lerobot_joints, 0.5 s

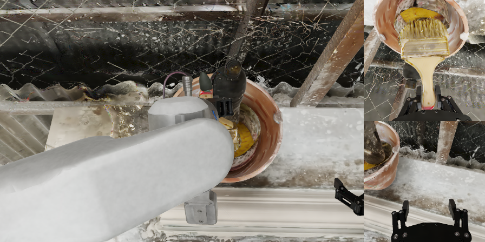R joints -5 14 23 -118 -15 56 52, 462 -326 199, 79 20 -58, 26 -97 1, 71. L joints -110 11 111 -80 15 -10 -54, 563 -43 316, 57 -16 -80, 2 98 -19, 24. Camera 298 -3 856, 40 0 -92, 0 -100 0
{"right_j1.pos": -4.7, "right_j2.pos": 14.1, "right_j3.pos": 23.5, "right_j4.pos": -117.8, "right_j5.pos": -14.5, "right_j6.pos": 55.5, "right_j7.pos": 52.1, "right_grip.pos": 100, "left_j1.pos": -110.1, "left_j2.pos": 10.6, "left_j3.pos": 110.9, "left_j4.pos": -79.8, "left_j5.pos": 15.3, "left_j6.pos": -10.0, "left_j7.pos": -54.1, "left_grip.pos": 33}

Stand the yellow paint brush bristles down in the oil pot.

{"right_j1.pos": -4.7, "right_j2.pos": 14.1, "right_j3.pos": 23.5, "right_j4.pos": -117.8, "right_j5.pos": -14.5, "right_j6.pos": 55.5, "right_j7.pos": 52.1, "right_grip.pos": 100, "left_j1.pos": -110.2, "left_j2.pos": 5.2, "left_j3.pos": 115.7, "left_j4.pos": -79.0, "left_j5.pos": 29.4, "left_j6.pos": -11.5, "left_j7.pos": -46.4, "left_grip.pos": 0}
